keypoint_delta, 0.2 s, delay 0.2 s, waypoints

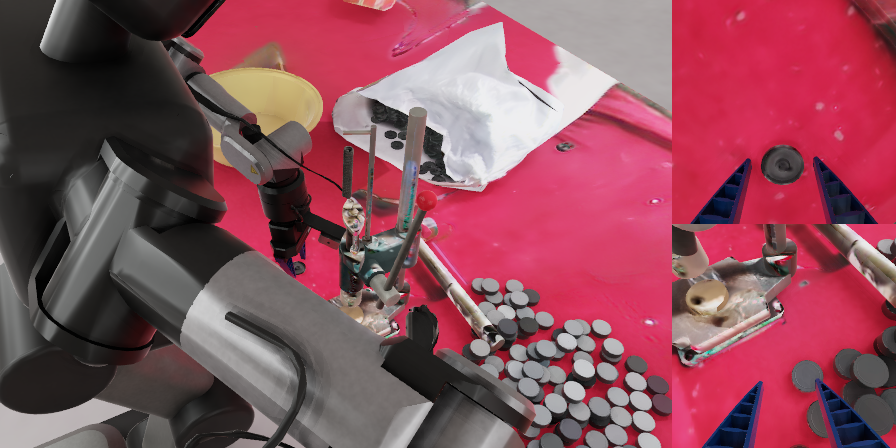R 121 803 470, 0 72 69, 100 1 -1, 43. L -80 846 738, 13 99 -4, -31 0 -95, 49. Camera 863, 0 70 71, 100 0 0

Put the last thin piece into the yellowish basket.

R416466471515529473522530451 L500505500510499525493499473
